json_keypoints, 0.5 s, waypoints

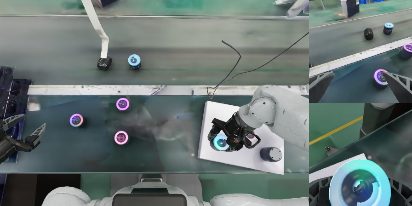R 197 -254 119, -41 31 -86, 57 82 2, 58. L 256 417 204, 76 -27 -59, -35 -94 -3, 79. Camera 150 -7 847, 27 0 -96, 1 -100 0
{"right": {"points": [246.6, -291.1, 221.2, 174.8, -285.5, 117.7, 219.1, -221.9, 119.5]}, "left": {"points": [165.3, 449.9, 274.6, 239.0, 371.3, 202.3, 273.9, 463.6, 205.0]}}

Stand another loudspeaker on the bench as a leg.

{"right": {"points": [254.3, -192.7, 183.6, 202.0, -152.2, 81.8, 231.6, -130.1, 82.0]}}
